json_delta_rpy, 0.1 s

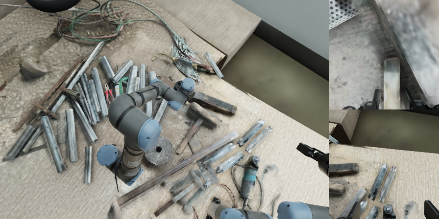R 373 -421 545, 52 1 -86, -1 -100 -1, 87. L 557 116 22, 9 -4 -100, 90 -42 10, 37. Camera 52 37 1258, 29 14 -95, 45 -90 0

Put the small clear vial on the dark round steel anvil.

{"left": {"grip": 0.38}}
